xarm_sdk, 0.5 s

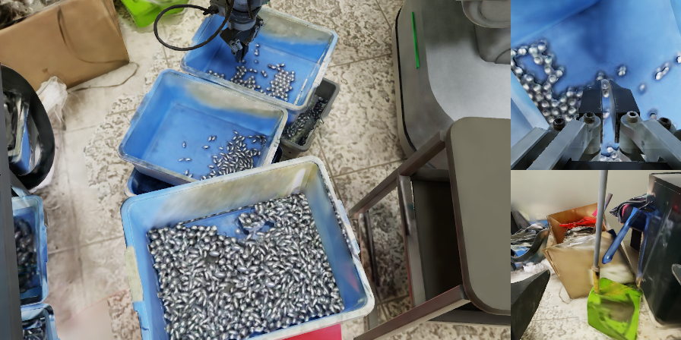R 412 -322 523, 92 27 -28, 28 -96 -2, 101. L 426 88 212, 6 -6 -100, -71 -71 0, 7. Camera 365 824 1121, 1 -46 -89, -100 -6 2
right.set_servo_cartesian([411.7, -322.1, 523.1, -176.2, -73.8, 12.6])
right.set_gripper_position(850)
left.set_servo_cartesian([426.4, 87.6, 211.6, -179.8, -5.0, -45.0])
left.set_gripper_position(58)

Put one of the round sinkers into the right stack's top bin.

left.set_servo_cartesian([425.8, 88.6, 200.6, -179.7, -4.9, -45.0])
left.set_gripper_position(0)
